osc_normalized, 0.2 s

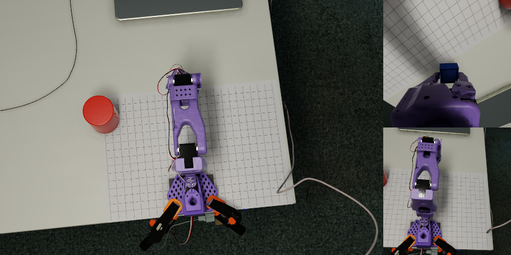R 212 -1 75, 19 -2 -98, 54 84 9, 32. Camera -105 12 1219, 19 -2 -98, -10 -99 0

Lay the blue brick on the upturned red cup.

[0.018, 0.214, 0.128, -0.026, -0.030, 0.425, 1.00]
